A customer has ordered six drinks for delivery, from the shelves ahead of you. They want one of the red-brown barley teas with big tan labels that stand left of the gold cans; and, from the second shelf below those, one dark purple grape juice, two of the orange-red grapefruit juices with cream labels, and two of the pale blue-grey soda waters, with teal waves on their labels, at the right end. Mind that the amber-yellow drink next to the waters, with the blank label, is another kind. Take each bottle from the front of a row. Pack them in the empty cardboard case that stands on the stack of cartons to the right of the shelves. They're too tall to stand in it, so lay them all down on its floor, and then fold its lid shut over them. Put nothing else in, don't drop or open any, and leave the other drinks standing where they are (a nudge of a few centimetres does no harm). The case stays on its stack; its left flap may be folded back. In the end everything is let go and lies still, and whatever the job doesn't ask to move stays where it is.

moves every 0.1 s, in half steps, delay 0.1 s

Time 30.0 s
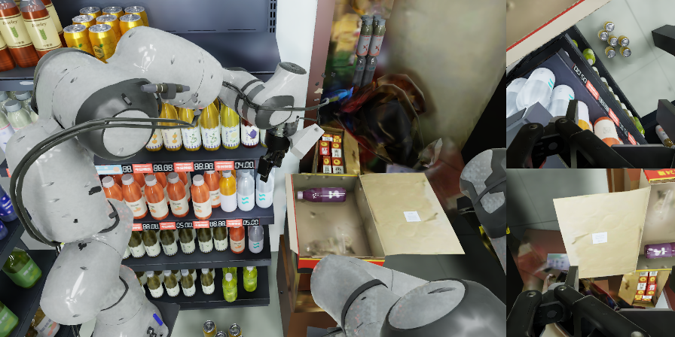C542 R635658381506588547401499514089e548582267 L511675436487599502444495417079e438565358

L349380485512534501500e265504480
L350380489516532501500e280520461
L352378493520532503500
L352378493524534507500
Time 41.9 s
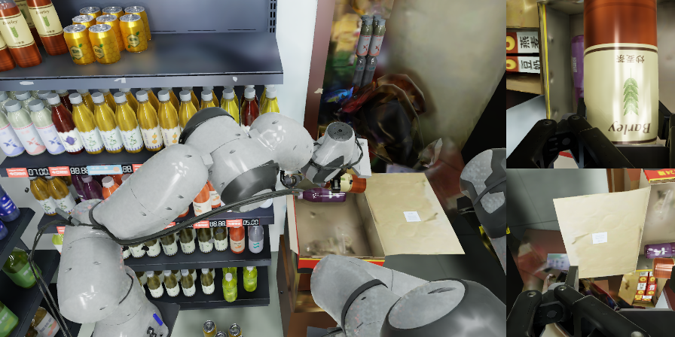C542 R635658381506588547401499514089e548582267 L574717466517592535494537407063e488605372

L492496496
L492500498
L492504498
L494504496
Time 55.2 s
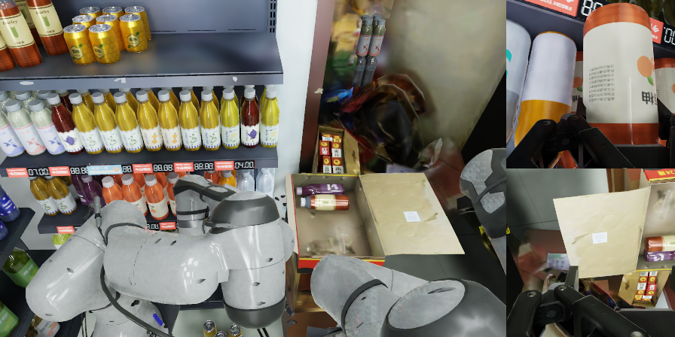C542 R635658381506588547401499514089e548582267 L463729451474566570409506460063e497618331

L640458432430478424490
L694438431435474420490
L740416434439470418490
L774390448448462425490
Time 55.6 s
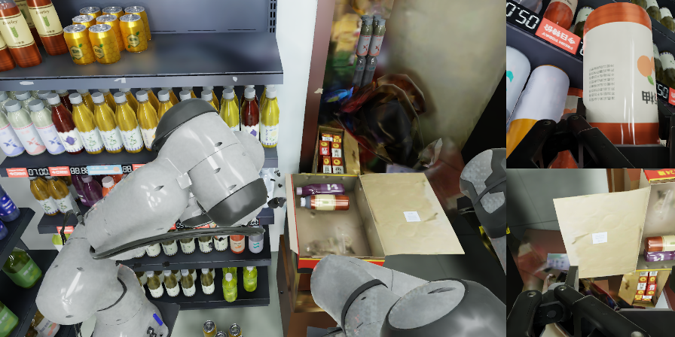C542 R635658381506588547401499514089e548582267 L469732443482588544418510444063e480588354

L774366466458456435490e332392530
L747364487467446454490e408442493
L721392483470444470490
L713432491475446478490
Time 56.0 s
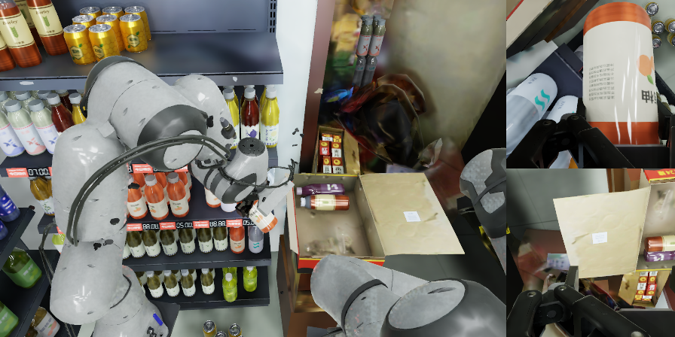C542 R635658381506588547401499514089e548582267 L504718438502598522438518424063e458572361

L712458503483446481490
L713482525491448479490
L714502543497450480490
L711524559505454478490
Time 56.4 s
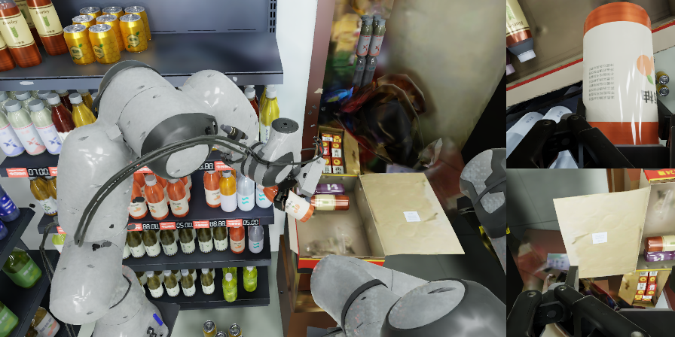C542 R635658381506588547401499514089e548582267 L531710438509598515461517410063e464575360

L710536569509458477490
L696546574515464477490
L686548579519470477490
L660546574519476479490
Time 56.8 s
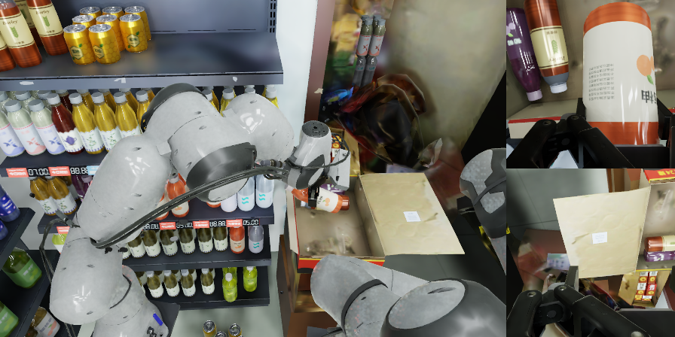C542 R635658381506588547401499514089e548582267 L555714446514596522480525405063e479588361

L640540564519480481490
L611528549515486483490
L590516537511490485490
L567504526507492488490
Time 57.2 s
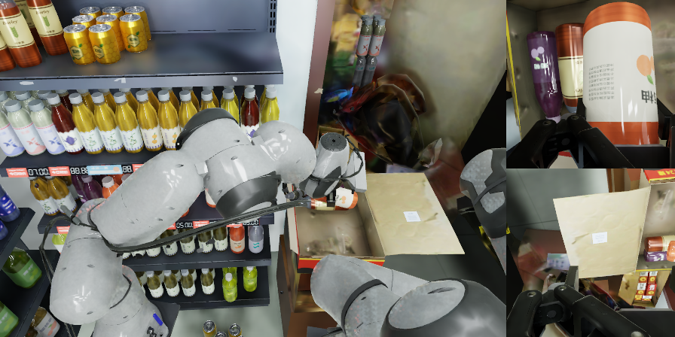C542 R635658381506588547401499514089e548582267 L570721453518593531489533406063e489601363

L551494519505494490490
L541488512503496490490
L536488506500496492490
L534488504500496492490
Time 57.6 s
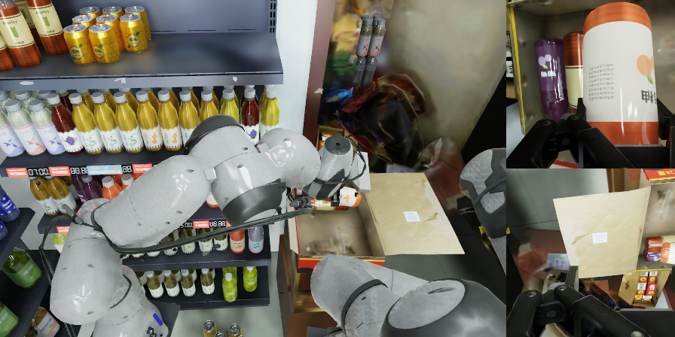C542 R635658381506588547401499514089e548582267 L573722456518592534491536407063e491605363

L532490502500496492490
L528492500500498494490
L520498499
L512500497
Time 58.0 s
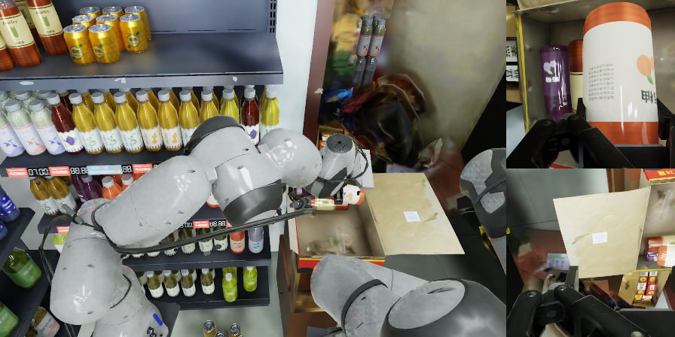C542 R635658381506588547401499514089e548582267 L576720457520592534493536407063e491606363

L504502496
L500502496
hold
hold
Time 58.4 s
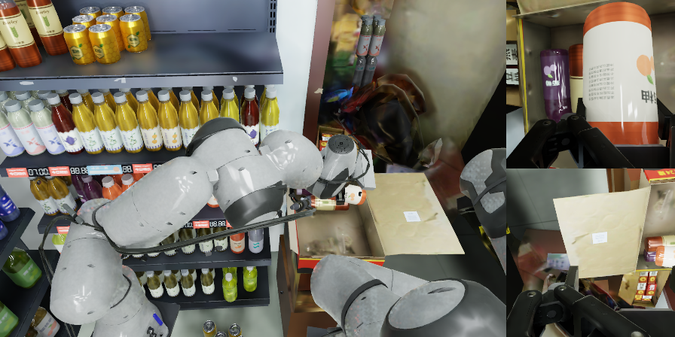C542 R635658381506588547401499514089e548582267 L577721456521592534493536407063e492607363

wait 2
L498512500502500498490
L498526500504500498490
L498562502512500499490
L498594504520500499490
L498614504524498499490
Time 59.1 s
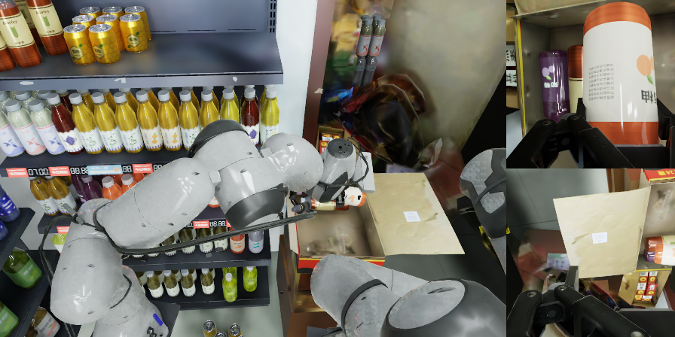C542 R635658381506588547401499514089e548582267 L578724456522591536494538408063e493609363

L500624504526498500490
L506606506524500499490
L509584513520500499490
L511564521516502499490
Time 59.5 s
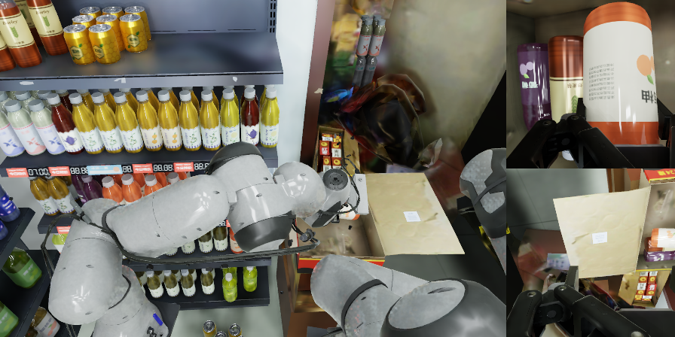C542 R635658381506588547401499514089e548582267 L576743455521587544495546411063e498622362

L513552525512502499490
L510542531510502499490
L508536535508500498490
L506528540506500498490
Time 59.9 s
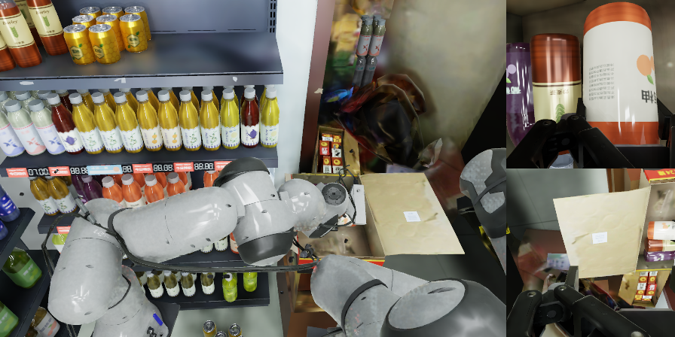C542 R635658381506588547401499514089e548582267 L577752456522586547494549413063e500631362

L503524544506500498490
L501524544
L498528542
L498530536
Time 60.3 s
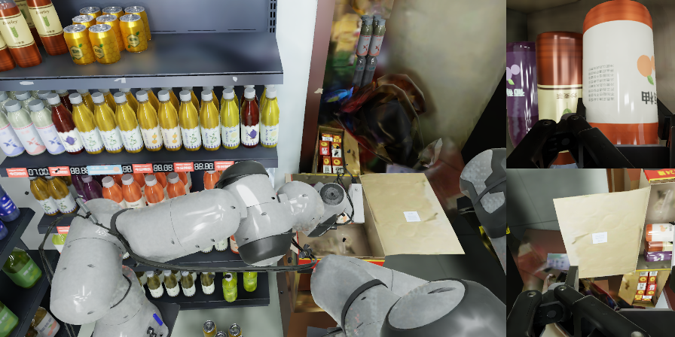C542 R635658381506588547401499514089e548582267 L577755461523585548496550414063e500636365

L498530532
L497526522
L497520514
L498516508
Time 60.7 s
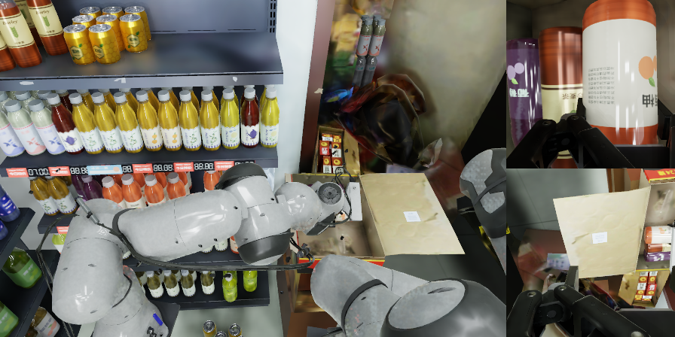C542 R635658381506588547401499514089e548582267 L577757465523584549497551414064e500639367

L500512504
L498510502
L498510502
L496508502500504504514
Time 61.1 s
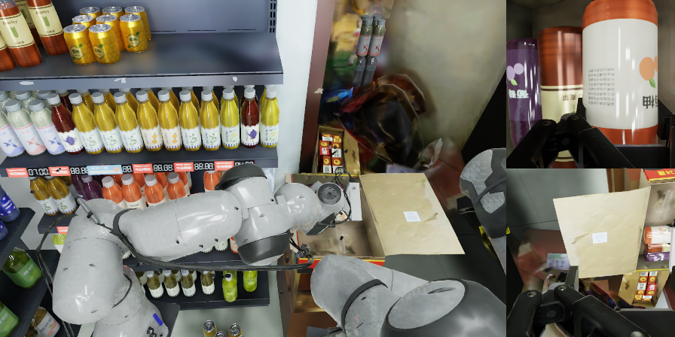C542 R635658381506588547401499514089e548582267 L577758465523584549497551414063e500641368

L498506500500502504510
L498504500500502504510
L496502500500502504505
L494502500
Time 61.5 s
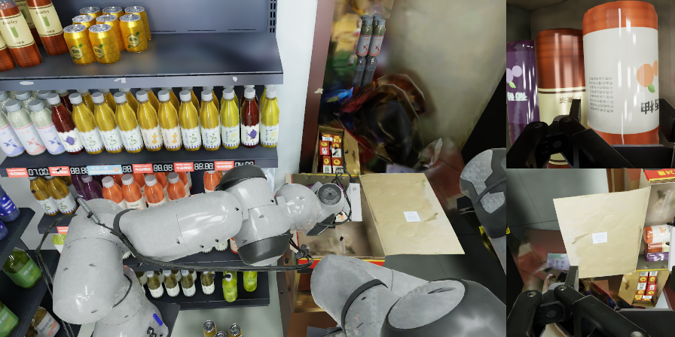C542 R635658381506588547401499514089e548582267 L578758466523584549496552414074e500641368

L492504500
L492504500
L494502500
L496502498
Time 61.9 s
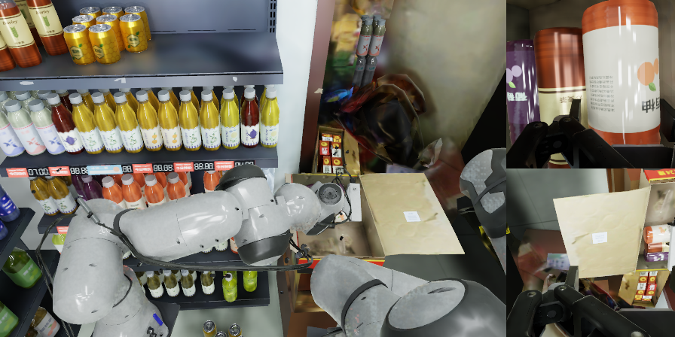C542 R635658381506588547401499514089e548582267 L577758466522584549494551414074e499641368

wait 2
L494488492
L491476485
L482450469
L471422452498500502500
L449404443488502507505
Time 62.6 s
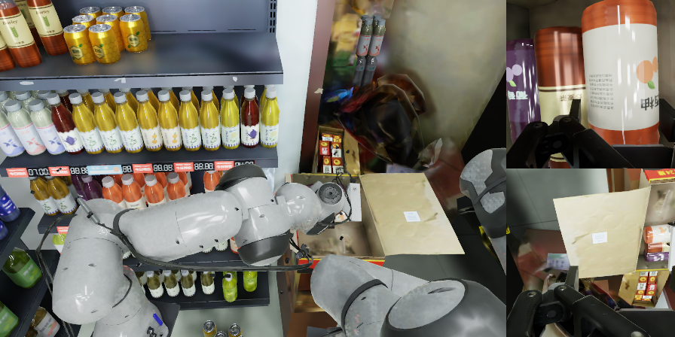C542 R635658381506588547401499514089e548582267 L577757465522584549494551414074e499639367

L430396436477502515505
L396396434462506528500
L370398426450510539500
L348400421445514549500
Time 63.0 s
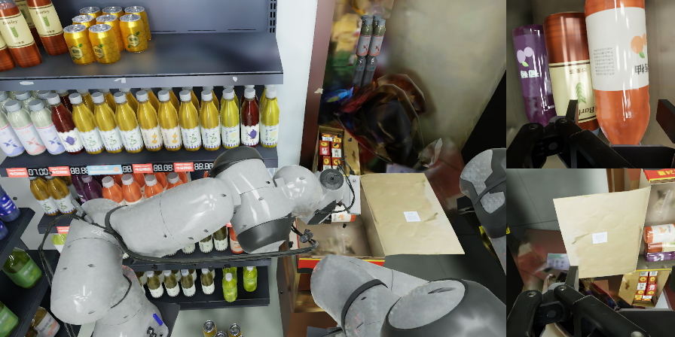C542 R635658381506588547401499514089e548582267 L569745461514590542488543411079e497623365

L338402420445518553500
L326412422455522557500
L320422427464524562500
L314442435482526563500
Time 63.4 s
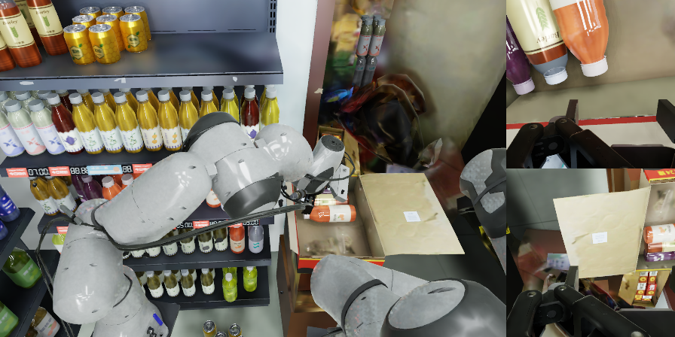C542 R635658381506588547401499514089e548582267 L545733454487598518472514405079e490605367

L313456441494528564500
L313476447508528561500
L313488451519528557500
L312498459527526550500
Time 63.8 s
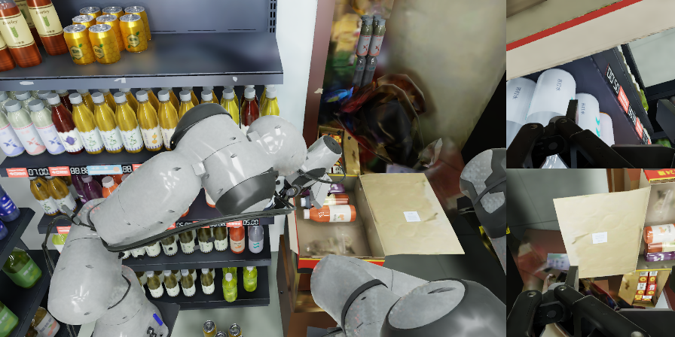C542 R635658381506588547401499514089e548582267 L518726451457588520457499410079e487598361

L312504467533524544500
L315512479534524536500
L316518487534526532500
L318522499533528526500
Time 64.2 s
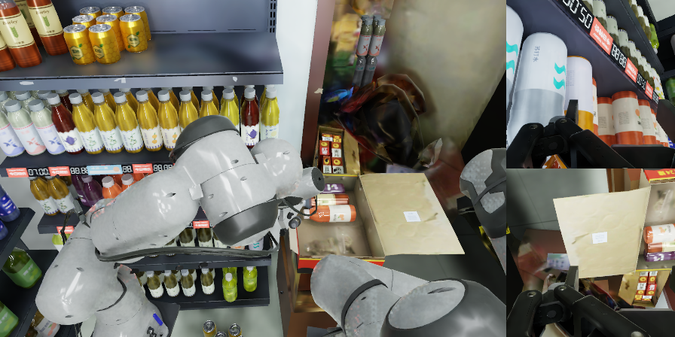C542 R635658381506588547401499514089e548582267 L489726448439569538445498416079e489598348

L319524507529528524500
L331522512525528520500
L345520517521526515500
L373516518517524511500
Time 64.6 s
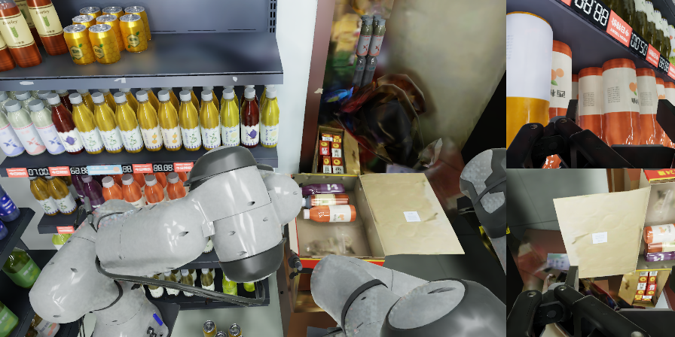C542 R635658381506588547401499514089e548582267 L462729449436555554435498424079e494607338

L395512518514520507500
L429508514512516503500
L455504509510512501500
L482500503506508498500
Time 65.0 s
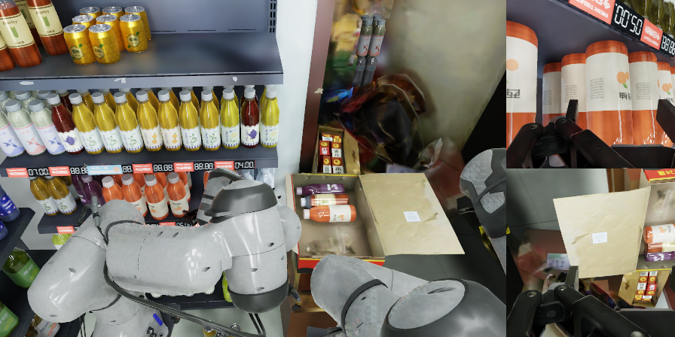C542 R635658381506588547401499514089e548582267 L445731453437548561429497430079e499621333

L496500498504506494500
L504500492504504492500
L507500490502502492500
L505502488502502492500
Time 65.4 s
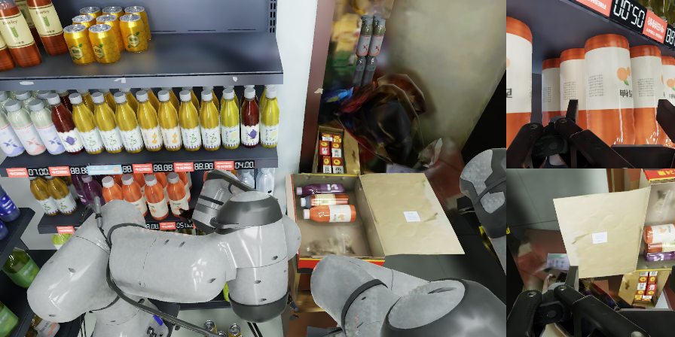C542 R635658381506588547401499514089e548582267 L443731454438545564427496432079e500626332

L505502488502502492500
L503502488502502492500
L500500492
L498500496
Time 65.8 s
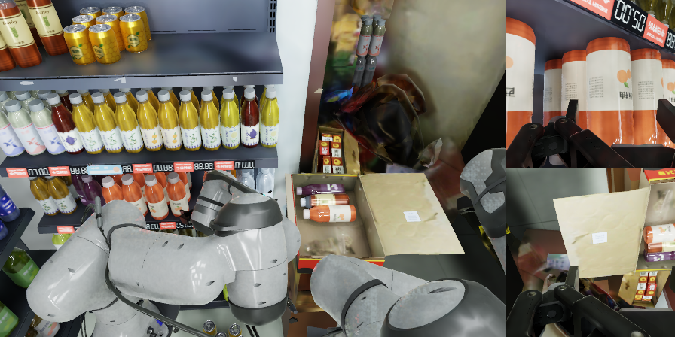C542 R635658381506588547401499514089e548582267 L444731453440547565427499432079e500626331

hold
Le500494508
Le500494508
hold
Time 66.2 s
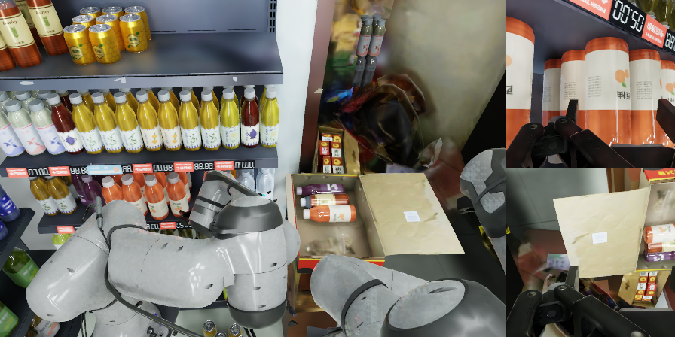C542 R635658381506588547401499514089e548582267 L443731452440546565426500433079e500626330

L502502502
L504502502
L493506512
L485512519
L468518538
L451524555
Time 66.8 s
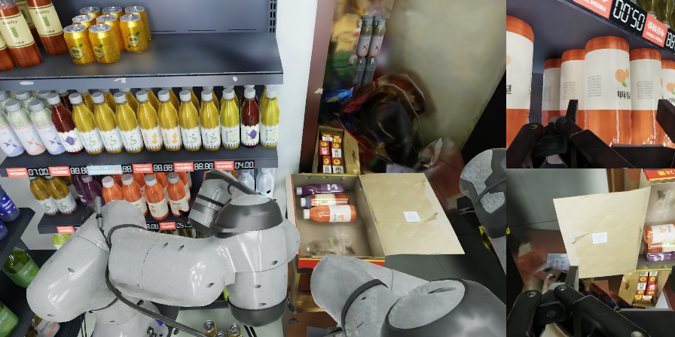C542 R635658381506588547401499514089e548582267 L442731453440547565426500433079e500627332

L442520567
L438516572
L442512573
L448508571
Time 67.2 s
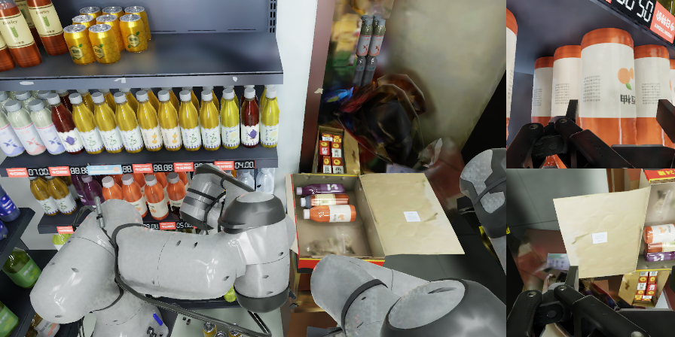C542 R635658381506588547401499514089e548582267 L434734461440548564427501431079e502634340

L460506558
L471506546
L486504529
L497504518
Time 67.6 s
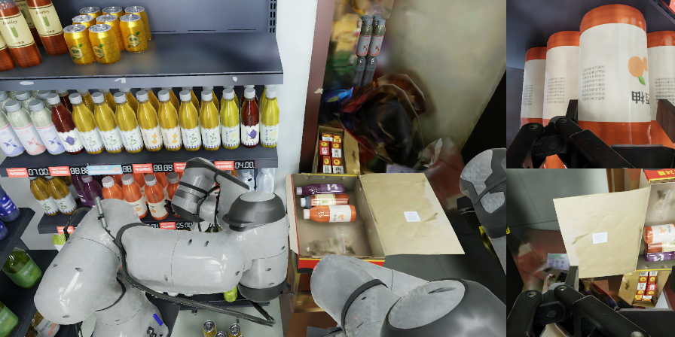C542 R635658381506588547401499514089e548582267 L427734468440548564428501431079e503641347

L503502510
L504502506
L504502506
L502502504
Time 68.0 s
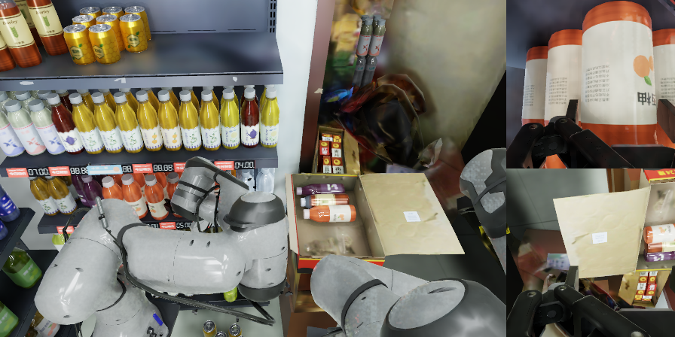C542 R635658381506588547401499514089e548582267 L427734469440547565427501432079e503642348

L500500504498500502460
L498500502498500502460
L498500500498500502460
L498500500498500502460
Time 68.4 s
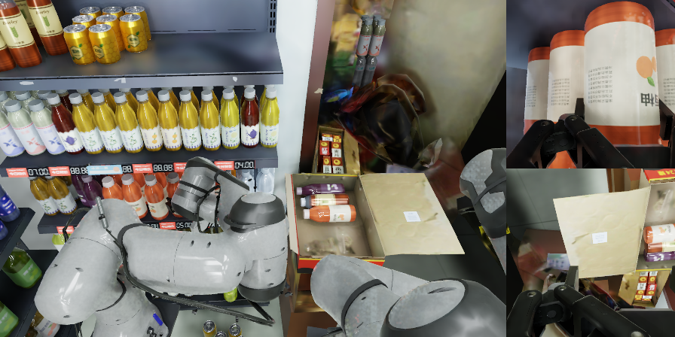C542 R635658381506588547401499514089e548582267 L427734470440547565426500432065e503643348

L498500500498500502460
L498500500500500502460
L498500500500498500460
hold
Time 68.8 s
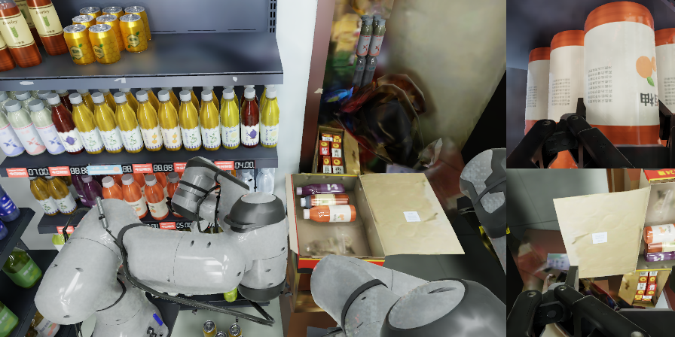C542 R635658381506588547401499514089e548582267 L427734470440547565426500433064e503643348

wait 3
L500490496
L502478492
L520474475
L537468458
L562464428
L582462401500498500490
L593462381490494491490
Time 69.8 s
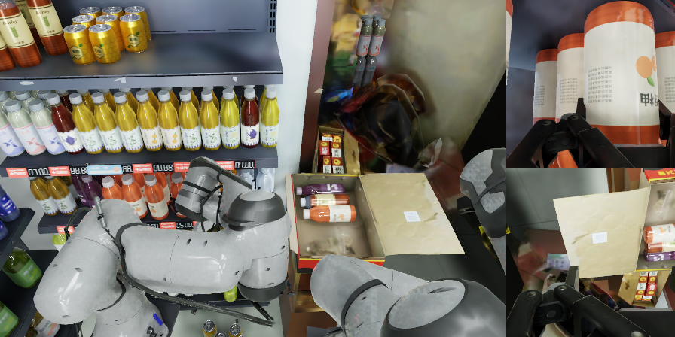C542 R635658381506588547401499514089e548582267 L432733468441547565426500433064e503637345

L596462373481490483490
L589462381468480468490
L581464393455472455490e380228561
L586460403447466441490e340222601
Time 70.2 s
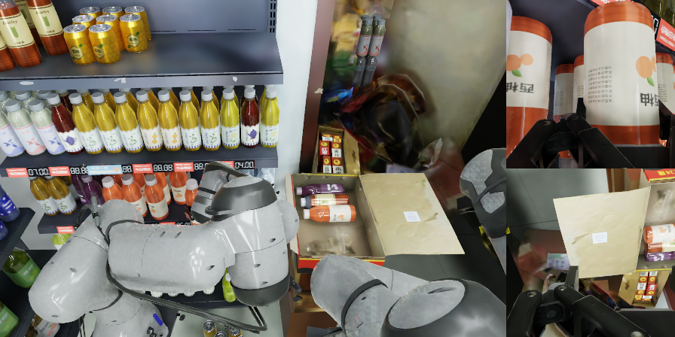C542 R635658381506588547401499514089e548582267 L448730455443555562426500432064e498617338

L598460410444462431490
L630458410449462421490
L666452410455464413490
L700446412467466414490
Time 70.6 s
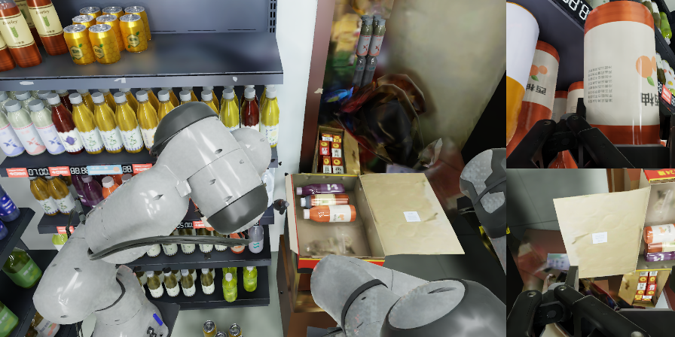C542 R635658381506588547401499514089e548582267 L459727448453579540439504421064e481588350

L711438420477470420490
L708438434490472433490
L701440448501474444490
L699450462509474452490
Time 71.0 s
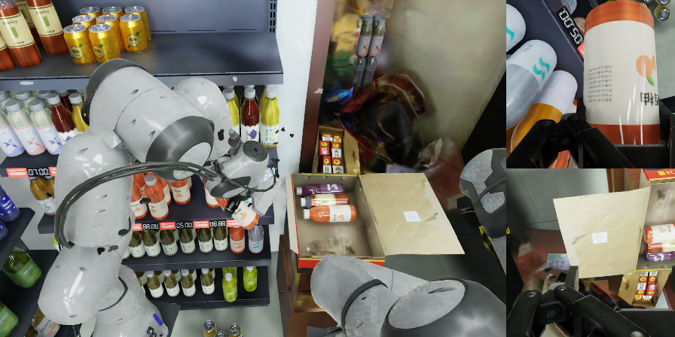C542 R635658381506588547401499514089e548582267 L487719440482595527456517412064e460572357

L700458470513474457490
L706472480514476461490
L707484488514478463490
L706502500514480465490
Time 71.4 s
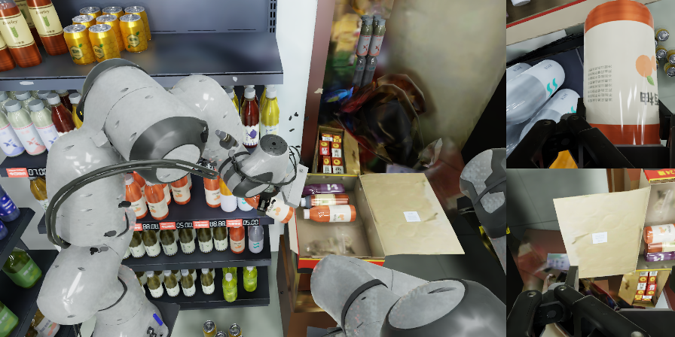C542 R635658381506588547401499514089e548582267 L514712436500596529471528409064e460572355

L706516510512482467490
L705532518510484471490
L705542524506486470490
L695550526504488472490
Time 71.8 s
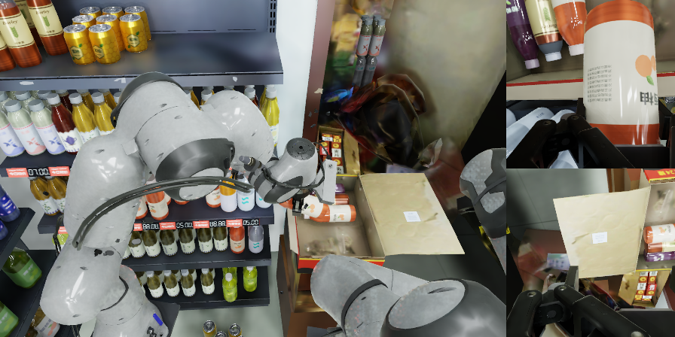C542 R635658381506588547401499514089e548582267 L541711437512594533482535408063e470579355

L687554525502490472490
L661552522499492476490
L639548516499494478490
L610540509499494482490
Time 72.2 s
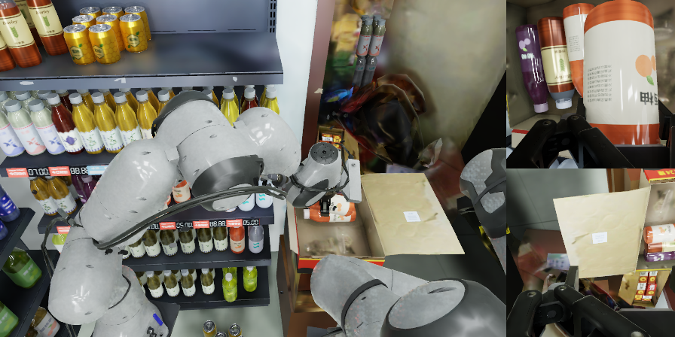C542 R635658381506588547401499514089e548582267 L564717441520592533489536407063e481590360

L586530501499496486490
L562520494499496488490
L545514487501496490490
L535510482500496492490
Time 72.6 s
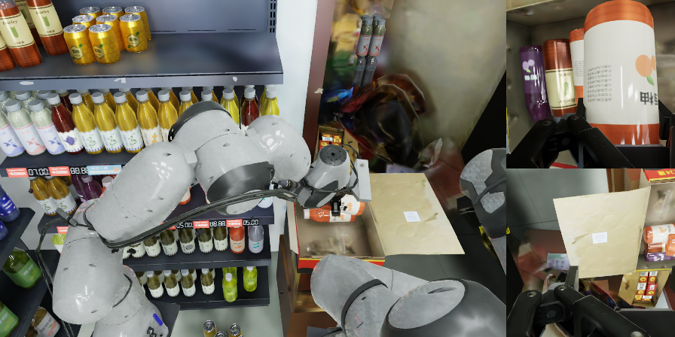C542 R635658381506588547401499514089e548582267 L572720444524591533491536407063e486596363

L529508480500498492490
L527508478500498492490
L525508477498498494490
L523508481500498494490
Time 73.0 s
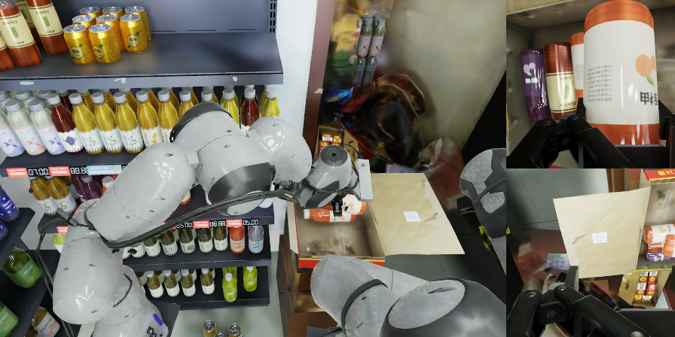C542 R635658381506588547401499514089e548582267 L574720444525591533492536407063e486597364

L517506487
L508504494
hold
hold
